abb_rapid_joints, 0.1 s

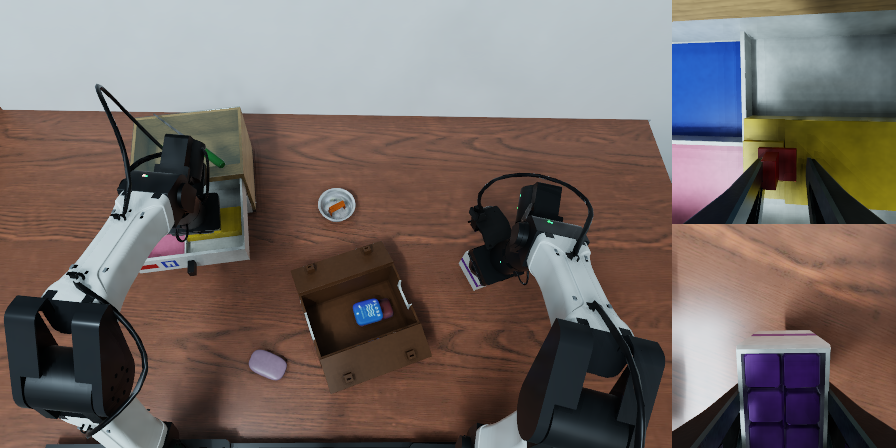R joints -13 97 64 -44 -10 -34, 343 -304 85, 26 12 -96, 37 -93 -2, 44. L joints -6 104 81 -49 -8 -11, 407 239 130, 32 13 -94, 15 -99 -9, 27. Camera 18 -35 879, 46 1 -89, 2 -100 -1
T_ROB_R: MoveAbsJ [-12.9,97.4,64.3,-43.8,-10.2,-34.2], vmax, fine, tool0;
T_ROB_R: g_MoveTo 43.7;
T_ROB_L: MoveAbsJ [-5.9,103.9,81.1,-49.2,-7.8,-11.3], vmax, fine, tool0;
T_ROB_L: g_MoveTo 27.0;

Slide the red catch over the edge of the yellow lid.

T_ROB_R: MoveAbsJ [-13.7,98.5,61.7,-39.1,-9.7,-33.5], vmax, fine, tool0;
T_ROB_R: g_MoveTo 0.0;
T_ROB_L: MoveAbsJ [-6.4,103.1,81.8,-50.7,-8.0,-11.9], vmax, fine, tool0;
T_ROB_L: g_MoveTo 27.5;
